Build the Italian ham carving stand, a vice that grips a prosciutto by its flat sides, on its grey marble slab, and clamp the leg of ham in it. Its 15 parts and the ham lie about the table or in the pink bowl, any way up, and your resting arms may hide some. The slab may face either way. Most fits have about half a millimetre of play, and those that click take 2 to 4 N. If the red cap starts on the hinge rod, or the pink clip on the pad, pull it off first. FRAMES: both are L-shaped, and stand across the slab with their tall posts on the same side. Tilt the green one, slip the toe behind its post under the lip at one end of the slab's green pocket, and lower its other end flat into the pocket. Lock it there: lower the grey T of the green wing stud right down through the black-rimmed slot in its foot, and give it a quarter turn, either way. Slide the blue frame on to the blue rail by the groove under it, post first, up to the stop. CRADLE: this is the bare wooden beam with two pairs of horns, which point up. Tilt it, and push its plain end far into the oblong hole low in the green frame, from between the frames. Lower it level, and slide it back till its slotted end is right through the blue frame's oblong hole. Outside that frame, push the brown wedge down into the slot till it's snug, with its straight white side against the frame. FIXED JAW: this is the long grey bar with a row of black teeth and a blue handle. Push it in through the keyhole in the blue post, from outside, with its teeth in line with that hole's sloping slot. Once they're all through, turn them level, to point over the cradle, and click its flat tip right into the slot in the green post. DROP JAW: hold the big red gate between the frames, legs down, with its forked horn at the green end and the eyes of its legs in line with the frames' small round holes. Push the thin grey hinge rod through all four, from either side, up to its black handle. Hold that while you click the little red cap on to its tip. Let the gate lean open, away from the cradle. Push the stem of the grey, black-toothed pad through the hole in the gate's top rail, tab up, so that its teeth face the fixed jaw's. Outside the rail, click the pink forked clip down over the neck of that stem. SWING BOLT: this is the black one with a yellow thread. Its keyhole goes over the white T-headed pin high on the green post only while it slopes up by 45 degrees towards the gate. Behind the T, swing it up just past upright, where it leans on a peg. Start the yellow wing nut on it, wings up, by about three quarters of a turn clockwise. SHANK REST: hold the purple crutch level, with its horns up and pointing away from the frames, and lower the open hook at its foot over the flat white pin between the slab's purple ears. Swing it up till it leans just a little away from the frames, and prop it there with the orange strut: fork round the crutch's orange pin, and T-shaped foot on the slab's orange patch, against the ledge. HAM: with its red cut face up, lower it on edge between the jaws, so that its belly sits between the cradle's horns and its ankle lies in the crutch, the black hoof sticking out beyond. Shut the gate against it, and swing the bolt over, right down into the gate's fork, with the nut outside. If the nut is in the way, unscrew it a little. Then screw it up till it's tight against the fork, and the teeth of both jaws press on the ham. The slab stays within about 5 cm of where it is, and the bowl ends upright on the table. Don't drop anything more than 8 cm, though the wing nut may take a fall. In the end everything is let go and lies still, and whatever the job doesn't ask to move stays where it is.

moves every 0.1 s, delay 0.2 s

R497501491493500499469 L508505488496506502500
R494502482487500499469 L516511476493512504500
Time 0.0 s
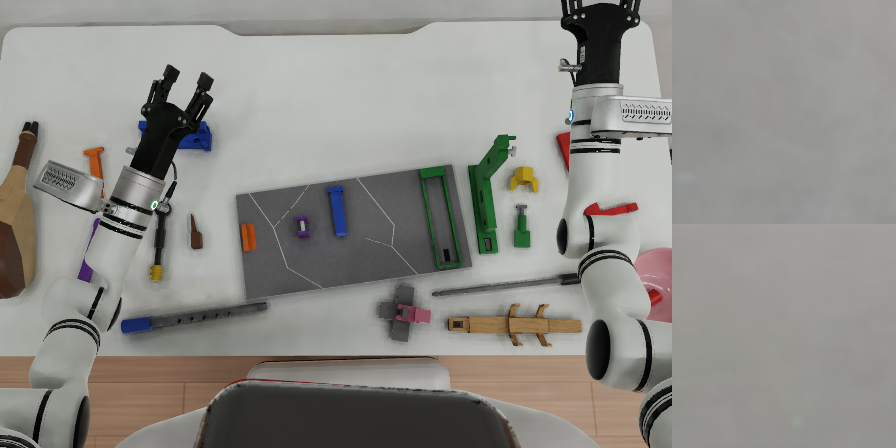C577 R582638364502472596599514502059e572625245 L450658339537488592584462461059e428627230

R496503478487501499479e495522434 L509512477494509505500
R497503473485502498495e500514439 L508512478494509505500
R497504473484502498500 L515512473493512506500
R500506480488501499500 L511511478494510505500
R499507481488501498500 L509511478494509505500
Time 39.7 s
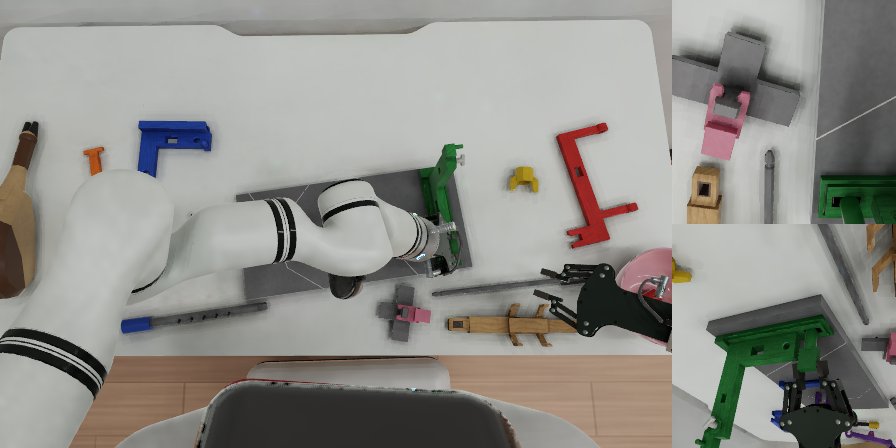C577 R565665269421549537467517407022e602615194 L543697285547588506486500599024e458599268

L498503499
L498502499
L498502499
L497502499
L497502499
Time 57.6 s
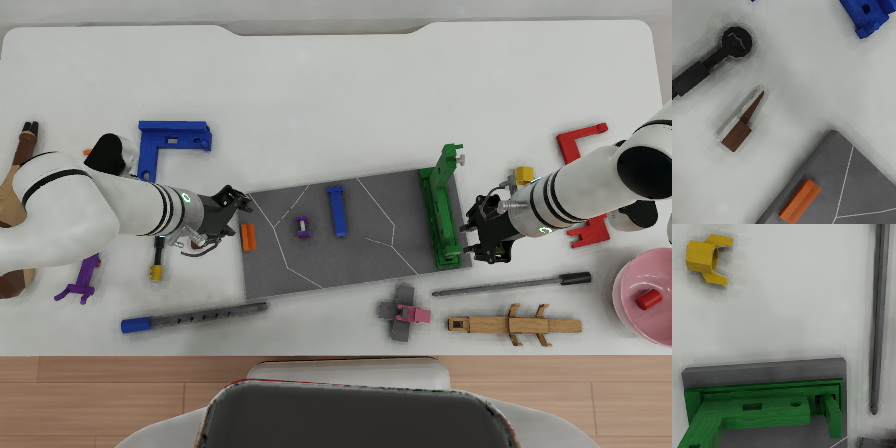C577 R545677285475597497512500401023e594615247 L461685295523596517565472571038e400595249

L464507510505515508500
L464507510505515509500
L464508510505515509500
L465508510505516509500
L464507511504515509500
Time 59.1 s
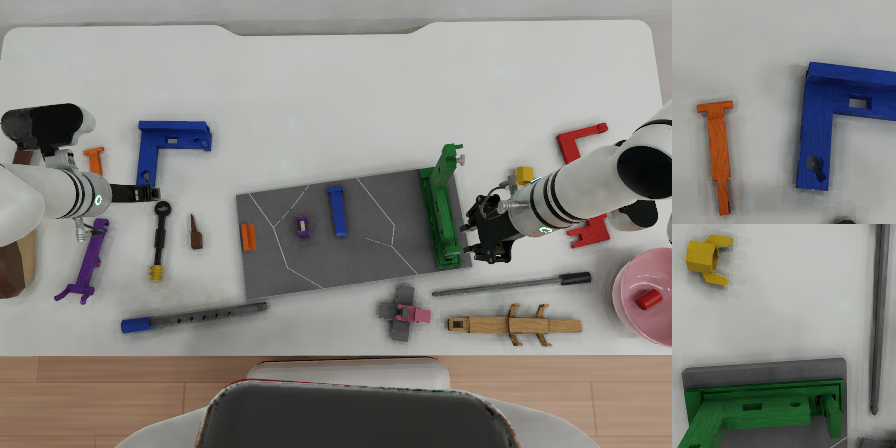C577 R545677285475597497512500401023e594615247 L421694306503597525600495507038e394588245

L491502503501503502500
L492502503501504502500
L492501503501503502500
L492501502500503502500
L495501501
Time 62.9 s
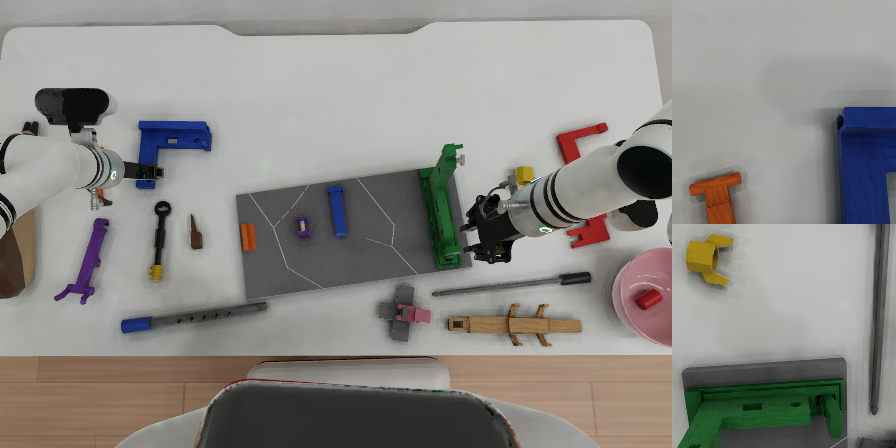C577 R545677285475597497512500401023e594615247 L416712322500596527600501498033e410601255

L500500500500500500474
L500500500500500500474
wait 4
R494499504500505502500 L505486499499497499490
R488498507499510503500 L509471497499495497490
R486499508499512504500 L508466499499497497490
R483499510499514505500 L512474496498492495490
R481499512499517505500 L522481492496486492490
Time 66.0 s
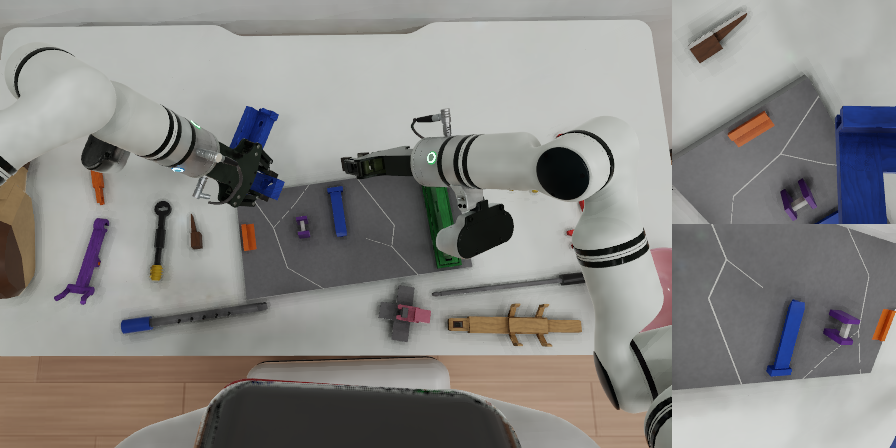C577 R504671313440575528421451464023e574626244 L475675304539592500538484591028e410590262

R479498512493513511500e503498503
R481497513494512511500
R489499509496508506500
R487499505496506506500
R488498507496508507500e505498503
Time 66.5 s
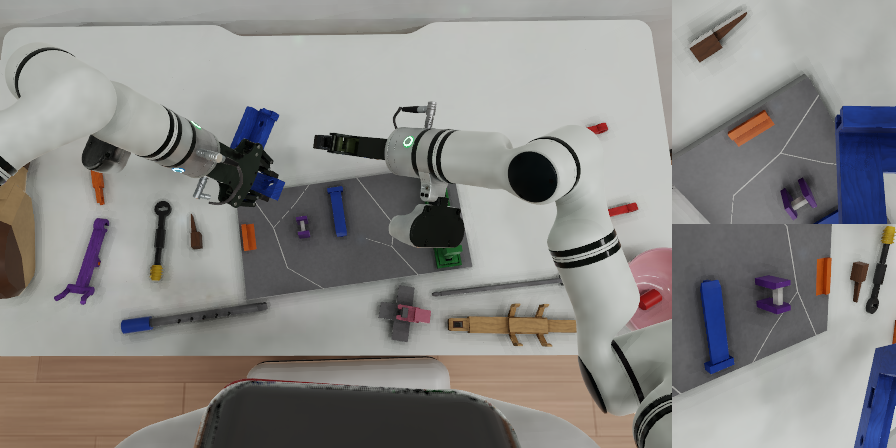C577 R495670319435567534426434489023e571626244 L475675304539592500538484591028e410590262

R486498507496508508500e508497504
R494499505498503504500
R496500505498503503500
R494499504497504504500
R492499504497504504500e507496505
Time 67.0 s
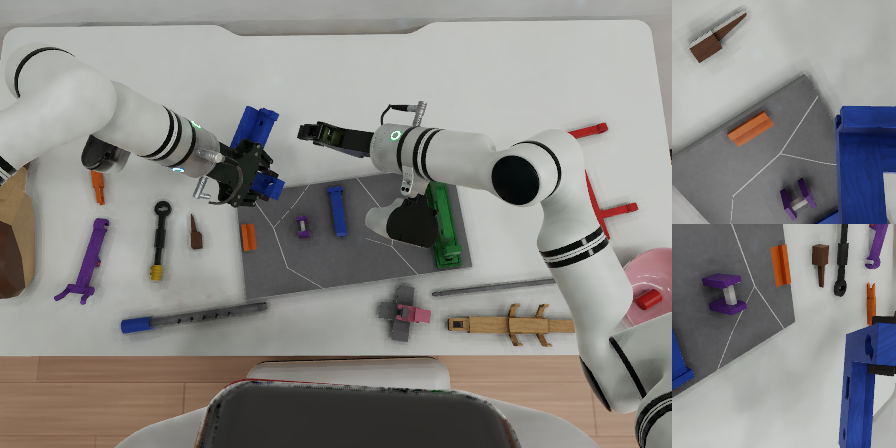C577 R490669322432563537432426501023e571626245 L475675304539592500538484591028e410589262

R492499503498504504500e510494507
R495499504499504503500
R495499505498504504500
R496501502498502502500
R497500500e504497504
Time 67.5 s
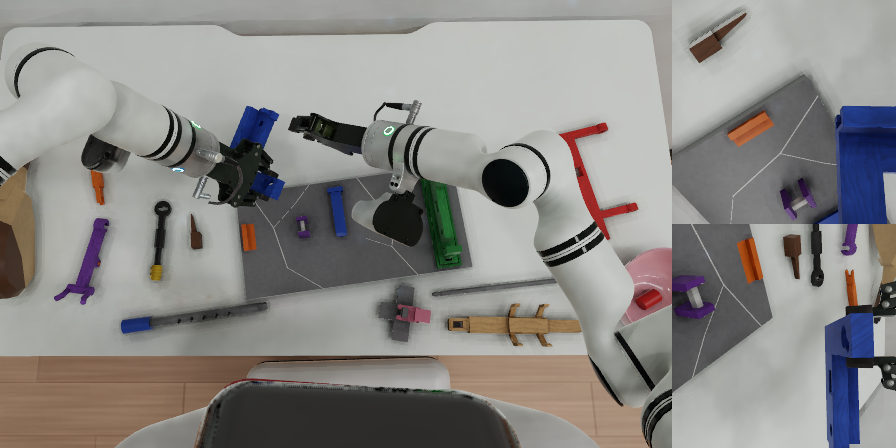C577 R487669324430560540438422509023e573625246 L475675304539592500538484591028e410589262

R498499500e505497503
hold
hold
hold
hold
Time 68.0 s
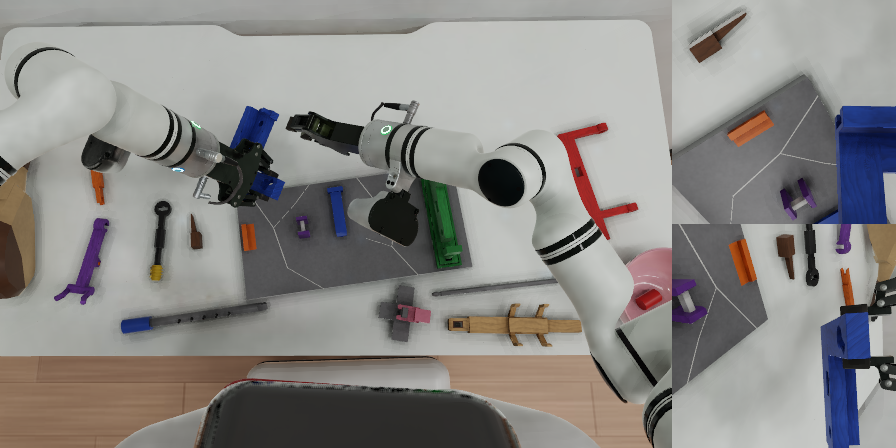C577 R486669324430560540439421511023e573624247 L475675304539592500538484591028e410589262

hold
R490506499
R481513499
R475516499
R477515500e492496509
R485509500e501494510
R490507503
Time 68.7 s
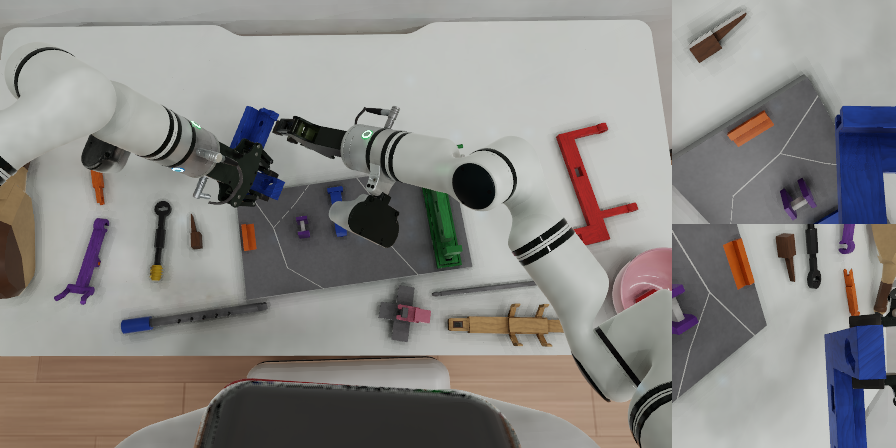C577 R479674324430560540439421511023e569624248 L475675304539592500538484591028e410589262

R492508507
R489508503
R489505502e499493510
R493503502e504492511
R498503504
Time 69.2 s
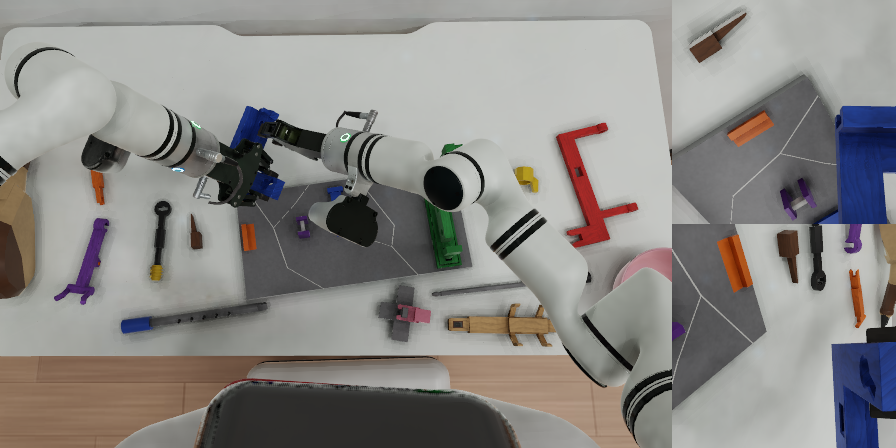C577 R473678325430560540439421511023e566622252 L475675304539592500538484591028e410589262

R498503505
R496503502
R494503501e500494508
R494503502e500492509
R498502504
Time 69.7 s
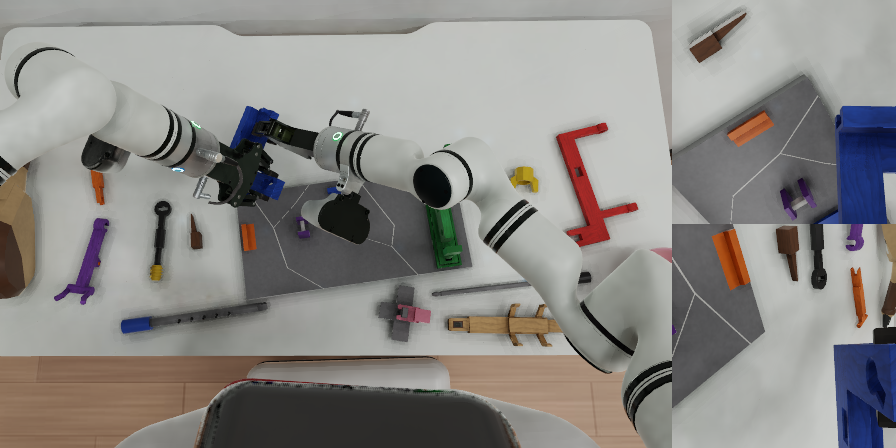C577 R471680326430560540439421511023e565620255 L475675304539592500538484591028e410589262

R500500504
hold
hold
hold
R500500500501500501476
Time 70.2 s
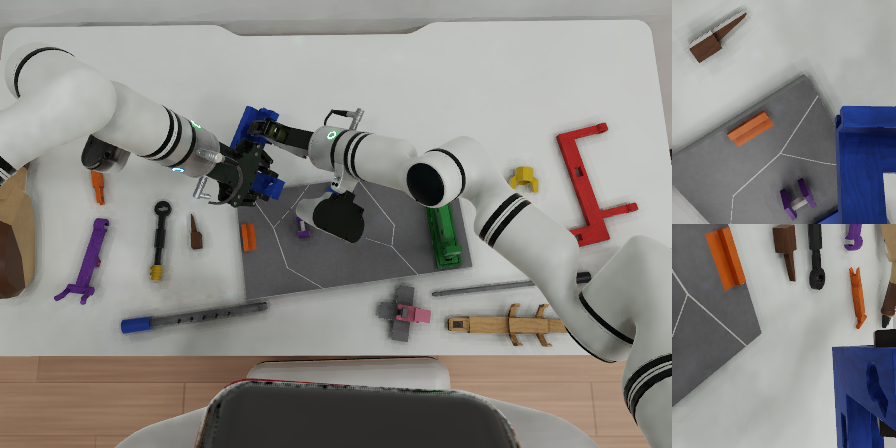C577 R470681327430560540439421511023e565618258 L475675304539592500538484591028e410589262

R500500500501500501476
R501501500499501500487
R500501499500500500487
R500500500501500500487
hold
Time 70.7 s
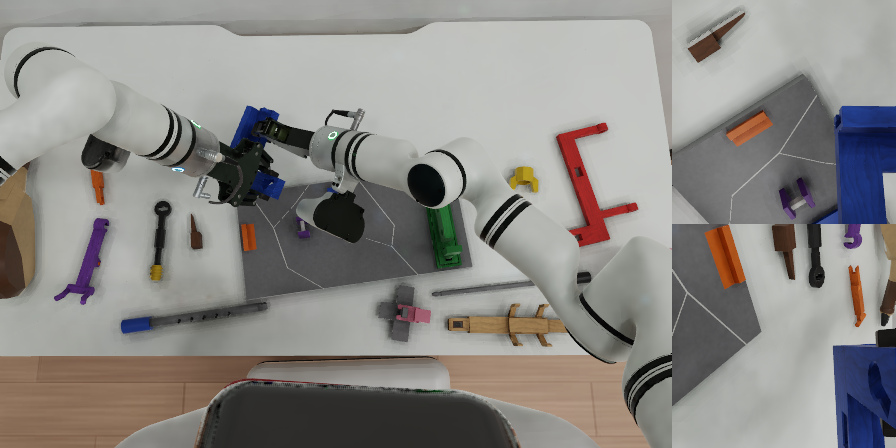C577 R470681327430559540439421511014e565618257 L475675304539592500538483591028e410589262

hold
hold
hold
L500500499500500500514
L500500499500500500510
L500500500500500500507
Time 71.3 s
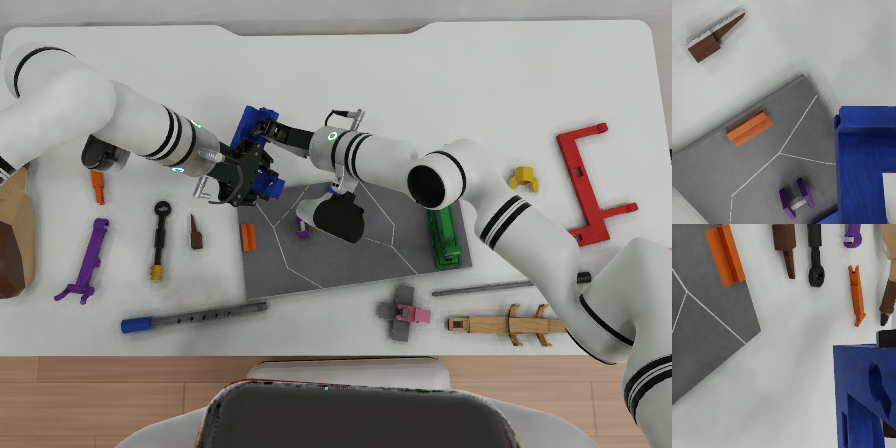C577 R470681327430559541440421510014e565618257 L475675304539592500538483591028e410589262

hold
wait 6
L497493500
L494485500
L492480500
L492479500
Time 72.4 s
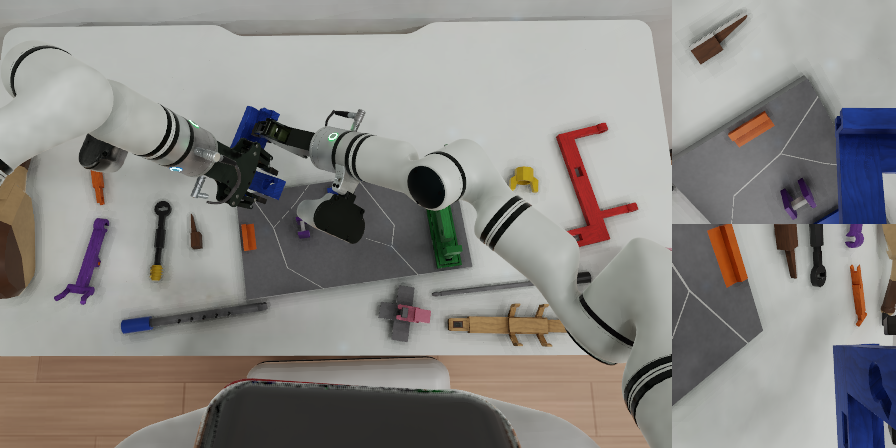C577 R470681327430559541439421510014e565618257 L474673304539592500538484591037e409588262

L492480500
L493480501
L496487500
L499494500
hold
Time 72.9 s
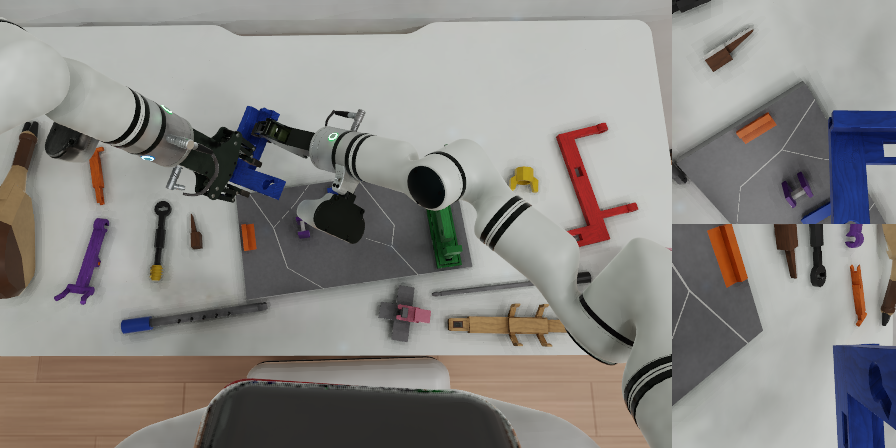C577 R470681327430559541439421510014e565618257 L470664304539592500538484591037e405583261

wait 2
R501498496503495496490 L496491489503504496500
R502497493507491492490 L491483478506508492500
R504497495507492492490 L487487479505507494500
R505497496507492492490 L486487479505506494500
R506497494508491490490e510489510 L488482475507508492500
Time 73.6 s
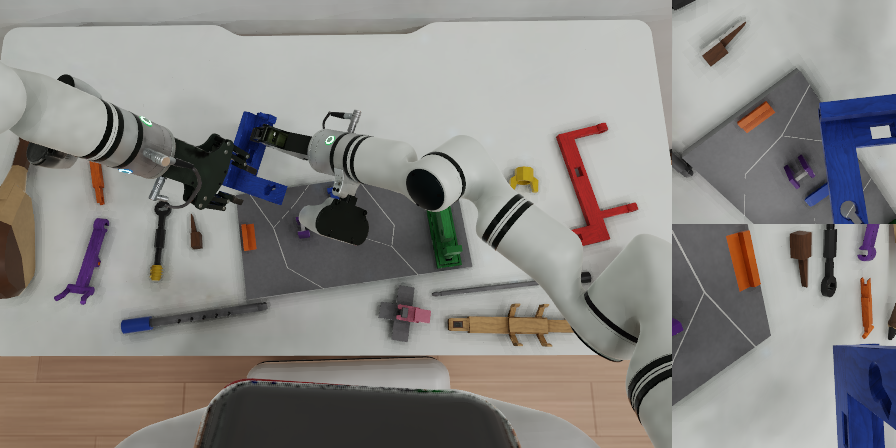C577 R470680325431561539435424502014e566617258 L468659299545589502544476587037e399582255

R505497496507492492490e509489510 L487487478505506494500
R505497497509491491490 L487487478506506494500
R506498495509491490490 L488482476508508493500
R504498495507492492490 L488487478506505494500
R505498496506491492490 L488487478506505494500
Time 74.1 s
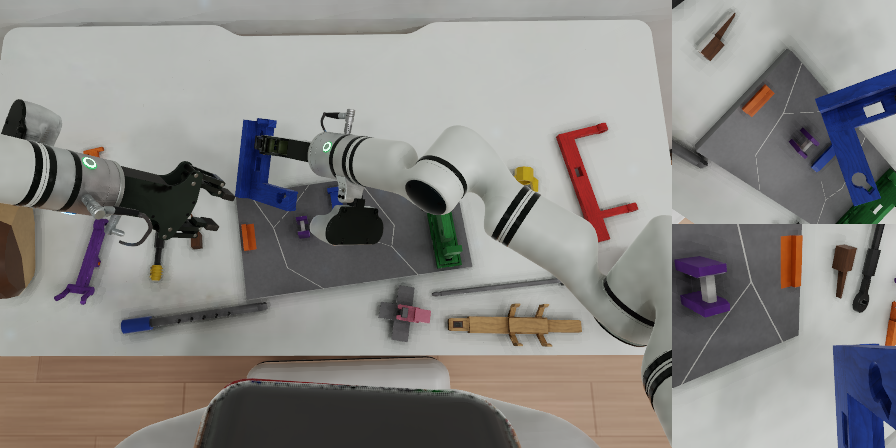C577 R472679322434566537426435483014e569614261 L463651288556582505552460575037e389581239

R506499495508490491490 L488483474508507493500
R505499495506492493490 L489487477506505495500
R505500495507491492490e504490508 L488488476506505495500
R506500495508489491490 L488483474509507493500
R505499496507491493490 L489487477506505494500
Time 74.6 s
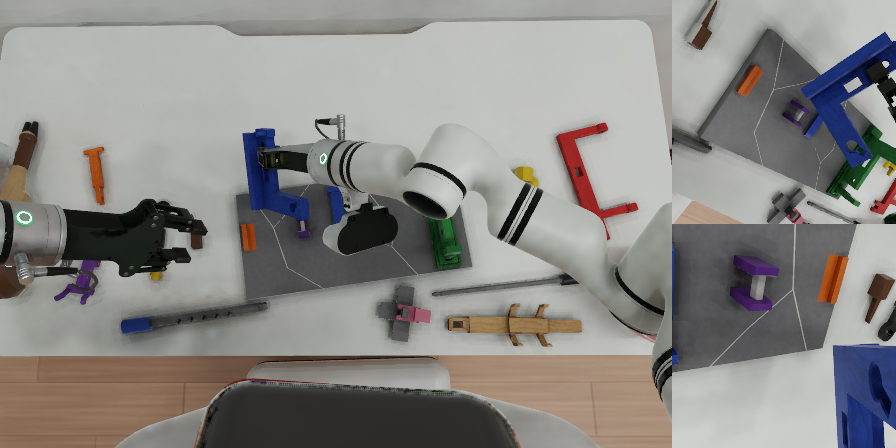C577 R474679318438570534422449464014e571611264 L458642277566575509555444562037e383580220

R505499497506492493490 L489488477505504494500
R506500494507489491490 L489483475509506493500
R505499496506491492490 L490487478506504494500
R506499496506490492490 L495495489501501497500
R506500493508487490490 L498499499
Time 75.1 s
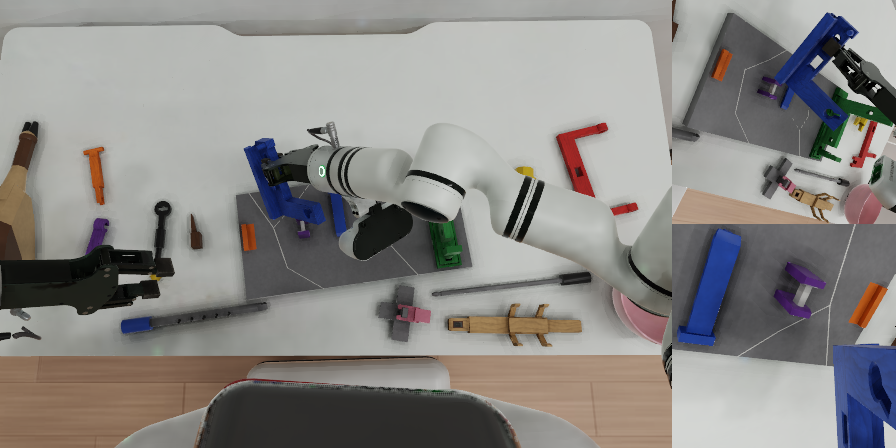C577 R475679314441575532424464446014e572606267 L453634266574566511555430545037e384580204

R507501492509486489490
R507500492509485489490
R507500492508485489490
R508500492508485490490
R507501491507484490490e498492505
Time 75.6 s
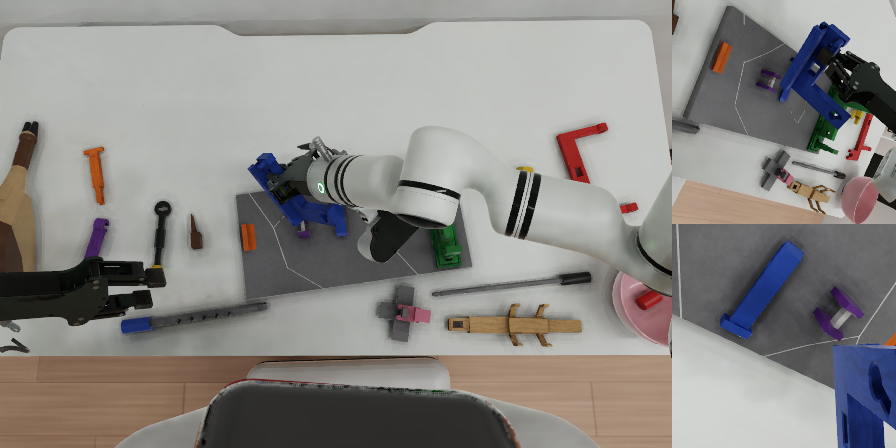C577 R478679310447580529436485425014e571601271 L452633264575565511554429544037e384580202

R508502492507484490490
R507501492507485490490
R507501491507484490490
R507501492506485491490
R506501494505488493490
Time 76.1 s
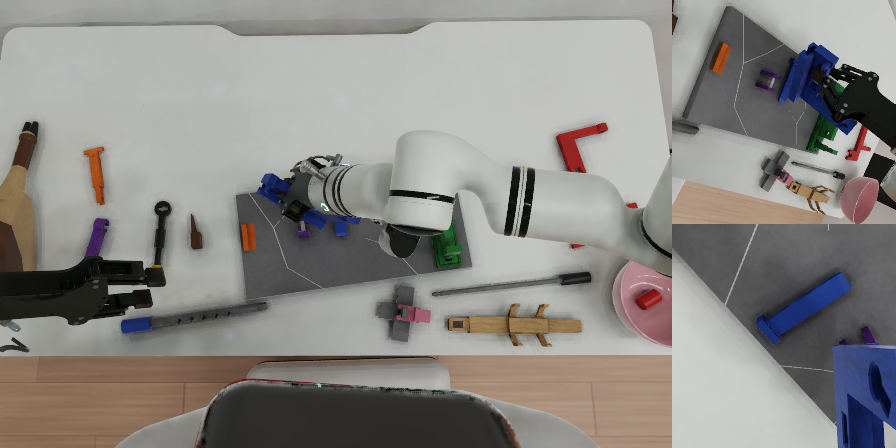C577 R481681304454585525459505409014e569596274 L452633264576565511554429544037e384580202

R505501496504490494490
R505501496504490494490
R505501496503490494490
R506501496503491494490
R505500498503493496490
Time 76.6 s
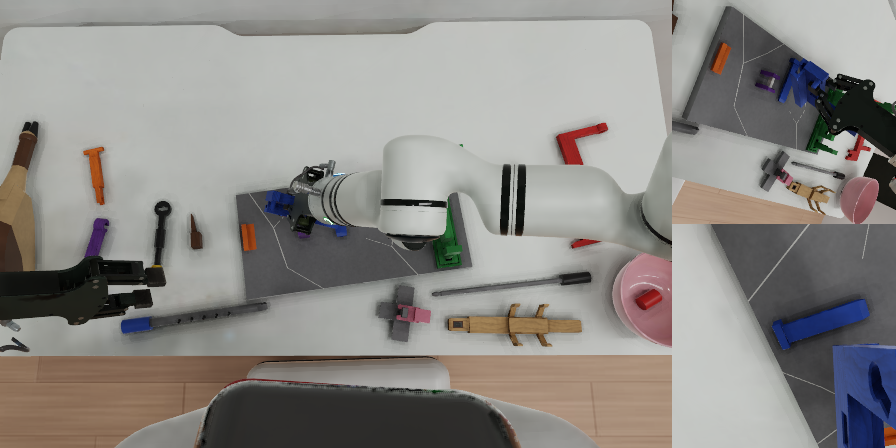C577 R483682300459588522481515403014e567592275 L452633264576565511554429544037e384580202

R504500501502496498490
R502500502
R501499503
R501499503
R501500503
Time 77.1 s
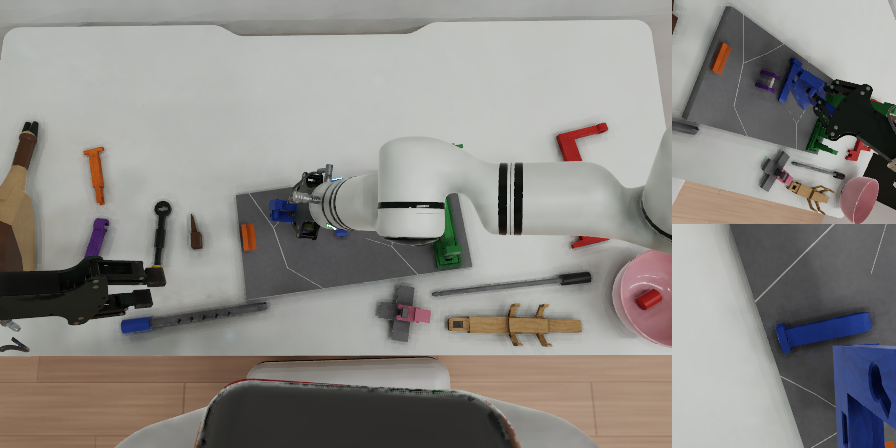C577 R484682298460590521490518402014e567590276 L452633264576565511554429544037e384580202

R502500503
R501500502
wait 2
R503501496502493496490
R506503491504486493490
R506503489504483492490
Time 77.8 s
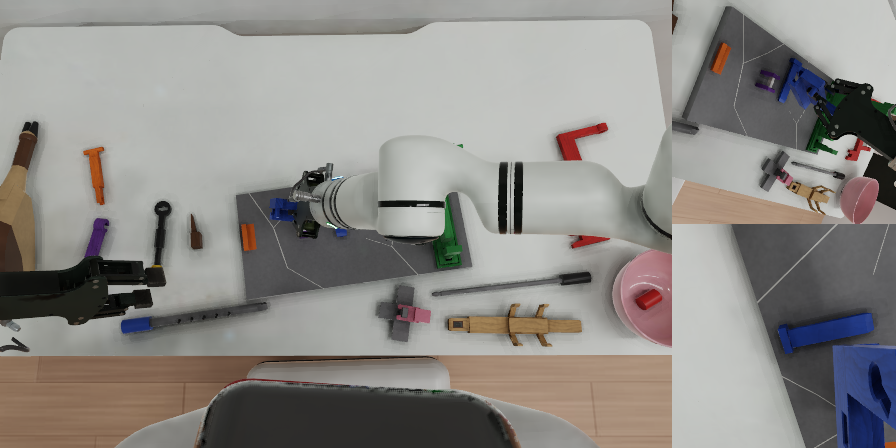C577 R484682298461590521492519402014e566590276 L452633264576565511554429544037e384580202

R506503488504483492490
R506503488504483492490
R507504487503483492490
R506504487503483492490e495501500
R506504487503482493490e495503499
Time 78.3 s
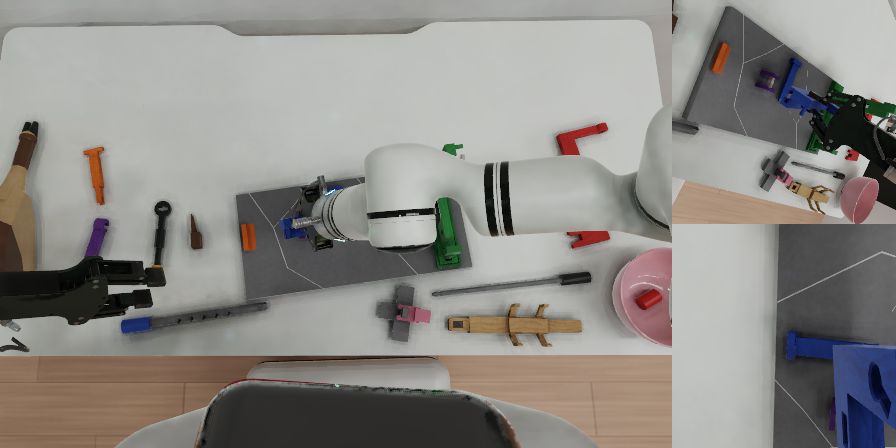C577 R488684293468593517525526407014e563586278 L452633264576565511554429544037e384580202

R505505485502482493490
R506506485501483493490
R505505485501482493490
R506506486501482493490
R506506486501482493490e496507498
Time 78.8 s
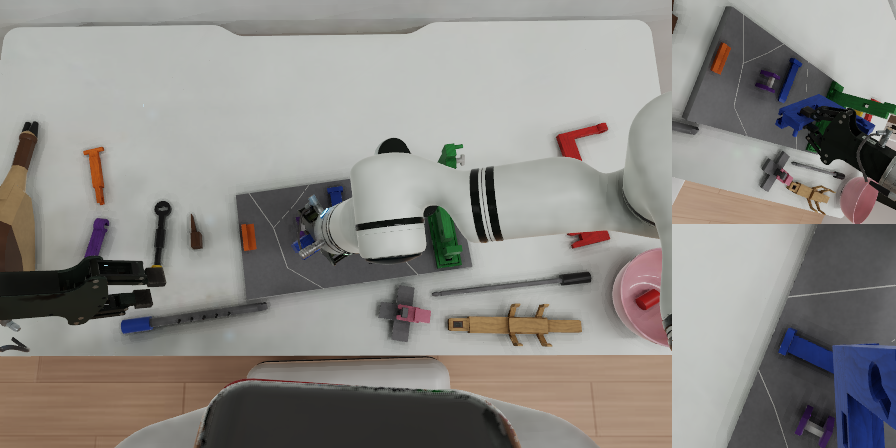C577 R491686288476596513557525422014e560585278 L452633264576565511554429544037e384580202

R506506486501482494490e497510497
R506507485500483494490
R508508486500483494490
R506507485500482494490
R506507486500482494490
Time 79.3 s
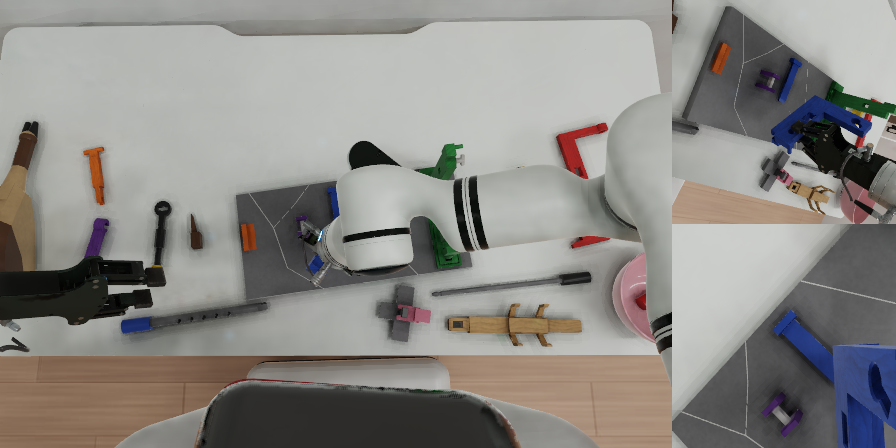C577 R495689282484598509582519446014e557586277 L452633264576565511554429544037e384580202

R506507486499482494490e496510497
R507508486499481494490e497513496
R507509485498482495490
R507509485498482495490
R508510485498482495490
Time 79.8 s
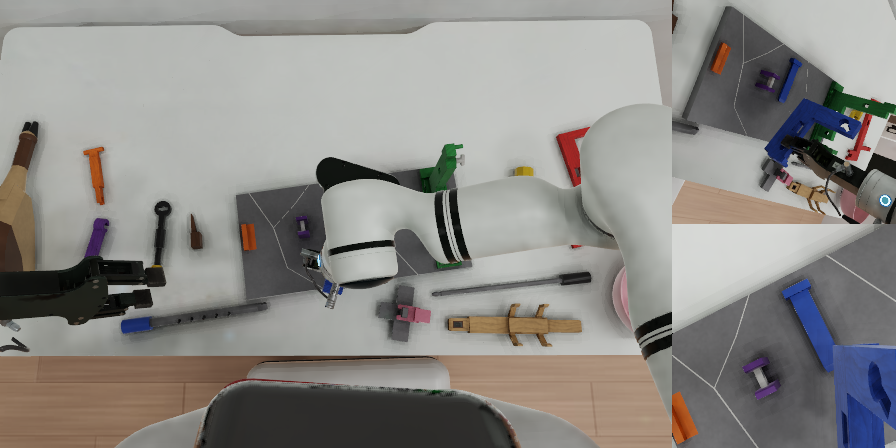C577 R498692276492600505597509477014e554588277 L452633264576565511554429544037e384580202

R507511485498482495490e495511495
R504507490499490497490e499512496
R502509494499496499490
R501510498499496499490
R501511497499496499490
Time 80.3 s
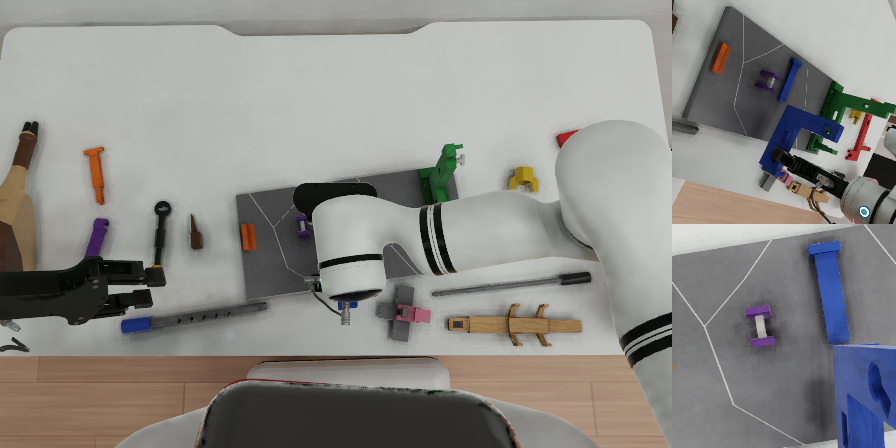C577 R502696271498600501600502504014e551591275 L452633264576565511554429544037e384580202

R501509496499496499490
R501509496499496499490
R500509497499497499490e500513495
R501509496499497499490e501514494
R501507496
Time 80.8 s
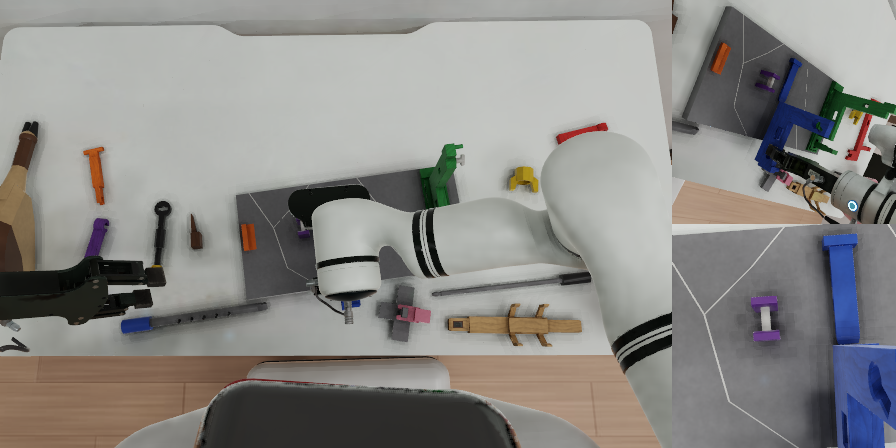C577 R502700271500600501599500512014e550594274 L452633264576565511554429544037e384580202

R500504497
R500501498
R500501498
hold
hold
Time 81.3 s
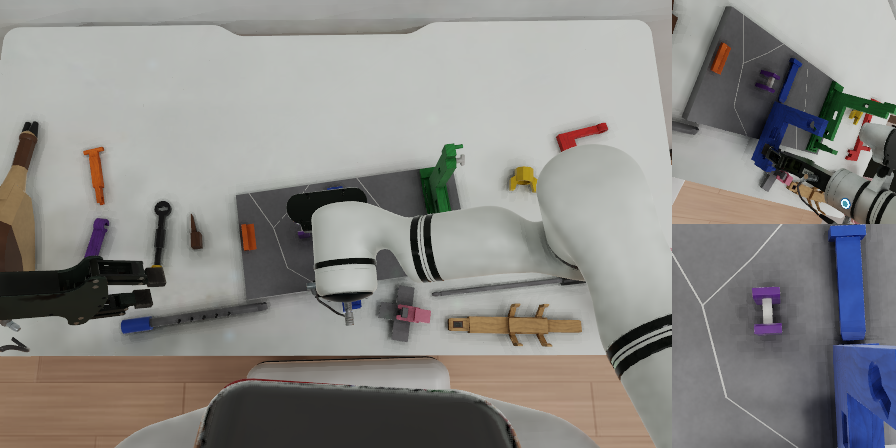C577 R503703270500600500599499514014e550597272 L452633264576565511554429544037e384580202

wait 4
R500500500499499500509
R500500500
R500502501
R500503502
R499502505
R499501507
R499500508
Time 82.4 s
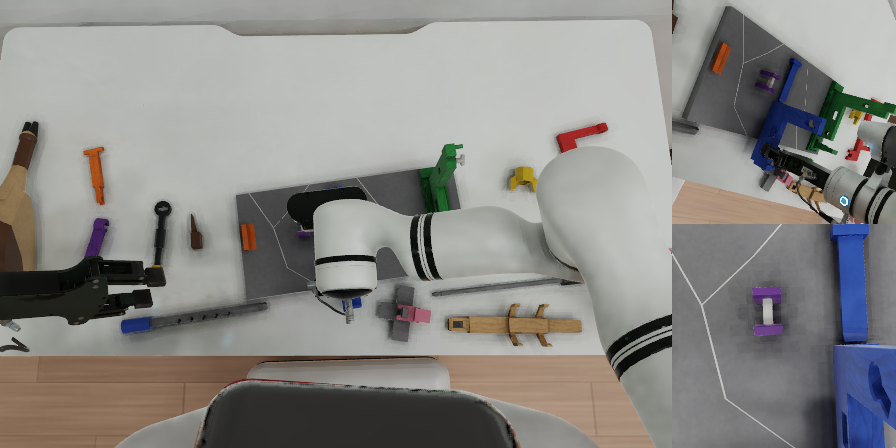C577 R503703271500600500599500514014e550598272 L452633264576565511554429544037e384580202

R499500510
R499500508
R499499507
R499499508
R499499507
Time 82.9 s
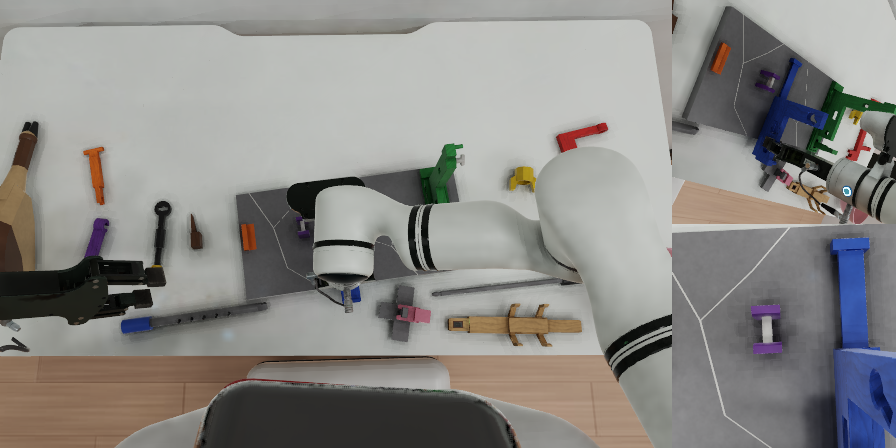C577 R502704273500600499599500514014e550598272 L452633264576565511554429544037e384580202

R499500504
hold
hold
hold
R500500501500499500514
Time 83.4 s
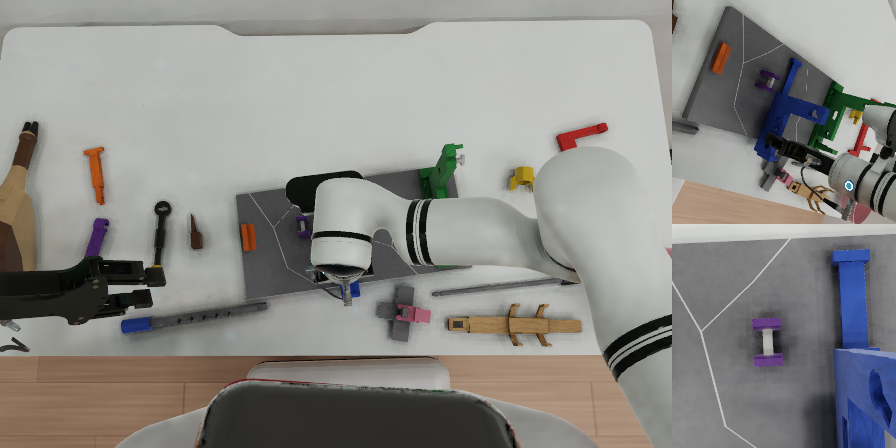C577 R502704275500600499599500514014e549597272 L452633264576565511554429544037e384580202

R500500501500499500506
hold
hold
hold
hold
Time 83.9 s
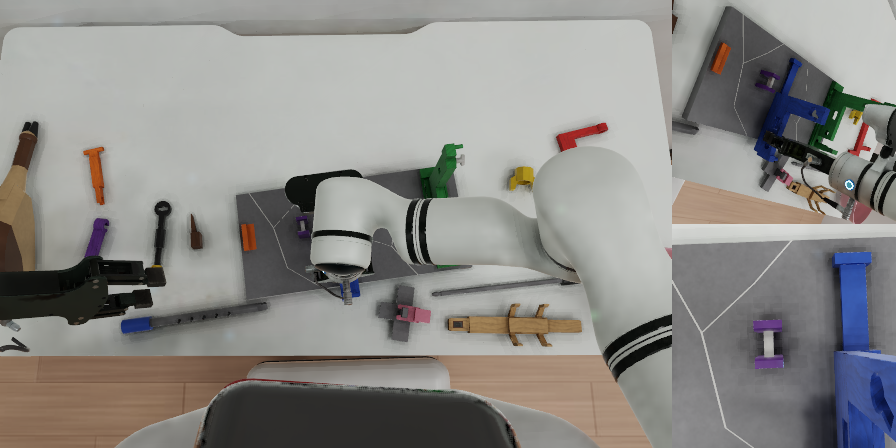C577 R502704276500600499599500515021e549597272 L452633264576565511554429544037e384580202

hold
R500499498
R500499496
R501499497
R502500499
R502500501
R502500502
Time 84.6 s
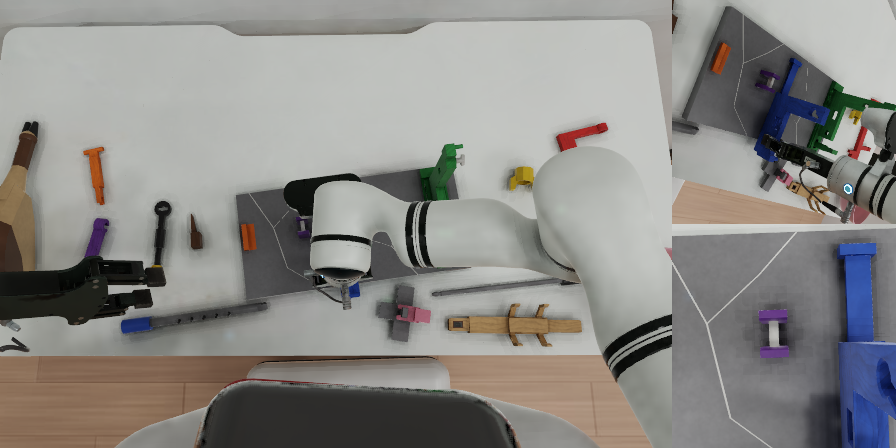C577 R501703274500600499599500515020e549597272 L452633264576565511554429544037e384580202

R502500501
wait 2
R501500501500501500479
R500500500500501500479
R500500500500500500487
R500500500500500500487
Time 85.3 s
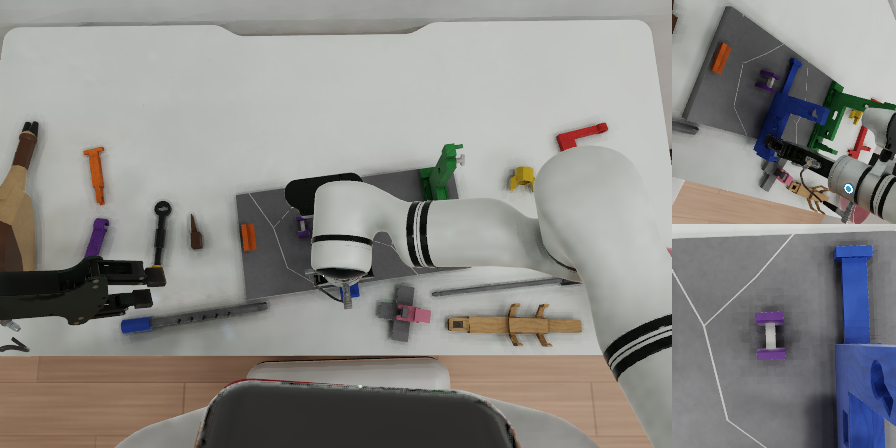C577 R502703274500600499599500515014e549597272 L452633264576565511554429544037e384580202

R499500500500500500487
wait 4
R499500507500500500506
R499500514500501500500
R498500519
R497500518
R497500518
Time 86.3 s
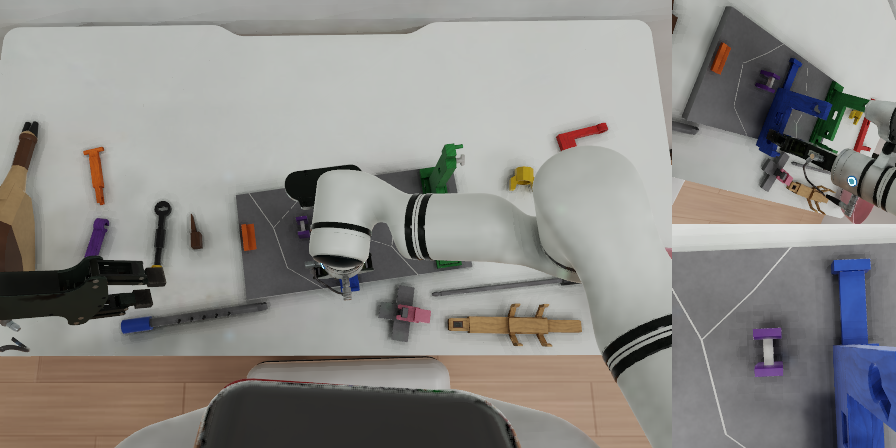C577 R502703278500600499599500514014e549597272 L452633264576565511554429544037e384580202

R498500517
R499500511
R499500509
R499500510
R499500510
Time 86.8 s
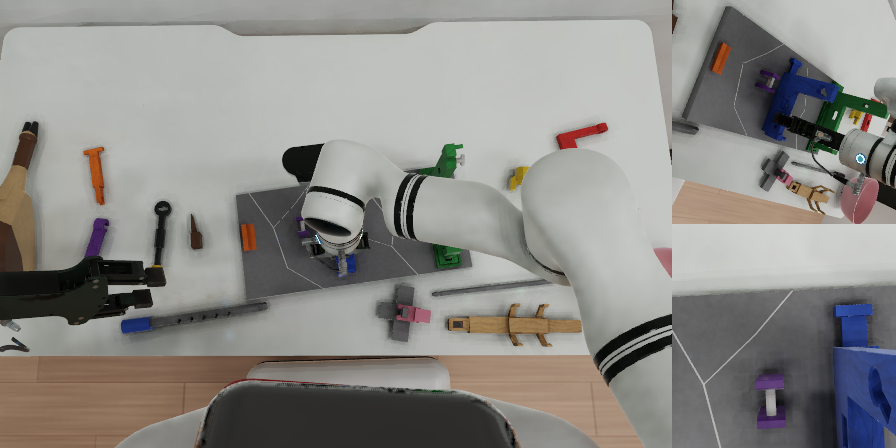C577 R501703285500600499599500514014e546597271 L452633264576565511554429544037e384580202

R499500508
R499500507
R499500507
R499500507
R499500507
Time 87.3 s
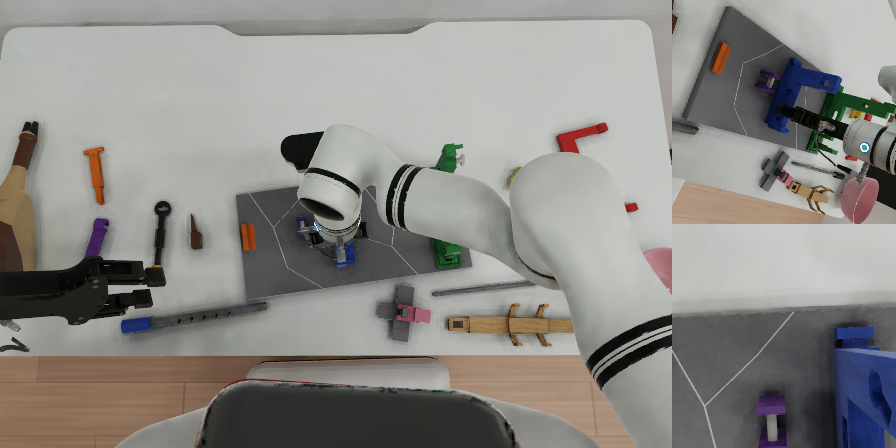C577 R500703289500600499599500514014e544597271 L452633264576565511554429544037e384580202

R499500505e495495501
R500500502e497495502
R500499502
R500500502
R500500502
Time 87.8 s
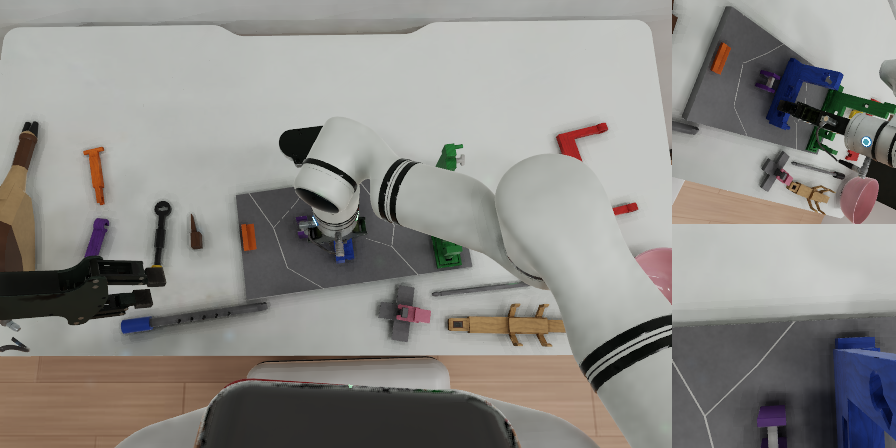C577 R500703291501600499599499514014e542596271 L452633264576565511554429544037e384580202

hold
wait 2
R499500501501500500514
R499500501501500500514
R500499500500500500510
R501499499
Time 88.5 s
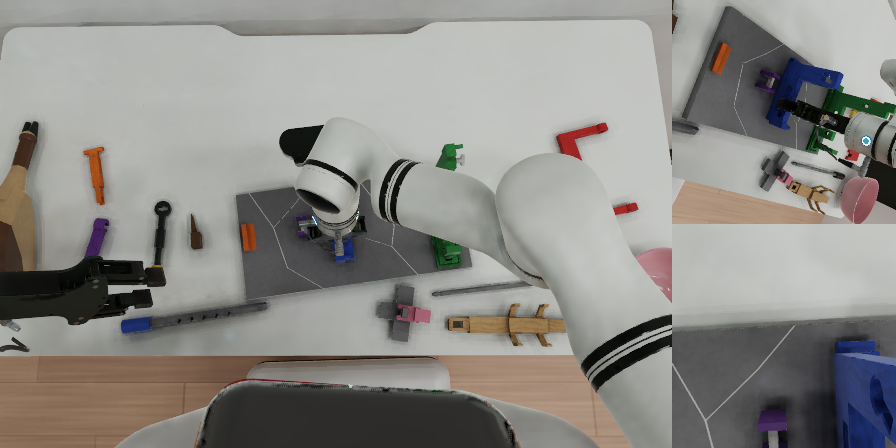C577 R500704291500600500599500513021e542596271 L452633264576565511554429544037e384580202

hold
hold
hold
hold
hold
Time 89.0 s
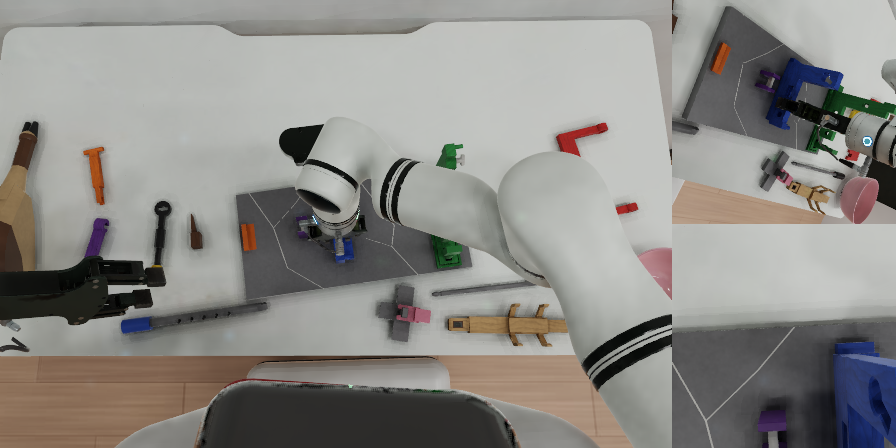C577 R500703291500600500599500514027e543595271 L452633264576565511554429544037e384580202

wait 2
R505479499500497500500
R510458497500494500500
R522463497501489500500
R529478495501484500500
R525491494500489499500
R525495494500489500500
R529496491500484501500
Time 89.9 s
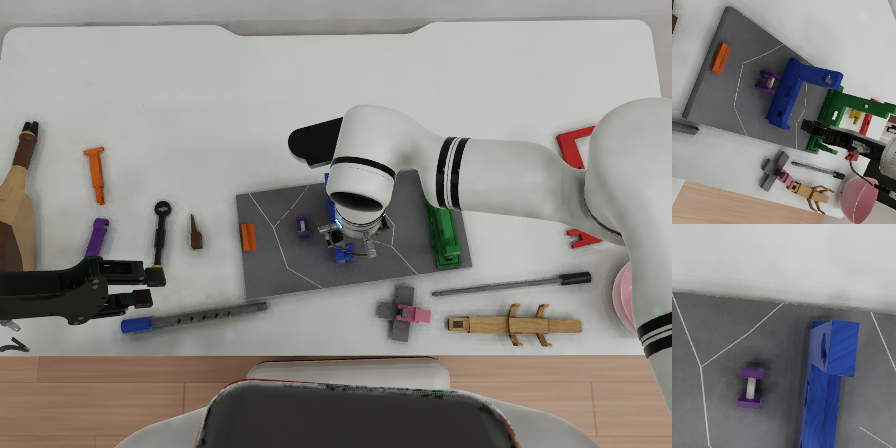C577 R508691288500600500595500530027e555586277 L452633264576565511554429544037e384580202

R525497494500489500500
R524498495501490500500
R528498491501485500500e532502496
R526499492500489500500e527505495
R525500493500490500500
